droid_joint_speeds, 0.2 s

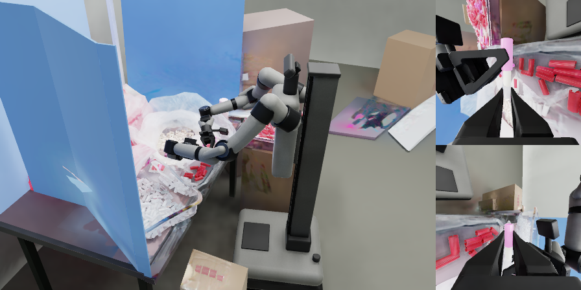R joints -19 41 -29 -91 -37 -78 -38, 347 -40 133, -25 83 -50, 12 54 83, 14. L joints -36 10 -33 -63 -92 -86 3, 409 -49 128, -34 -76 -55, 11 55 -83, 13. Camera 78 1514 1246, 12 -82 -56, -99 -14 0

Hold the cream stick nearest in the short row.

[0.00, 0.00, 0.00, 0.00, 0.00, 0.00, 0.00, 1.00, 0.01, 0.33, -0.26, -0.33, 0.66, 0.36, -0.37, 1.00]
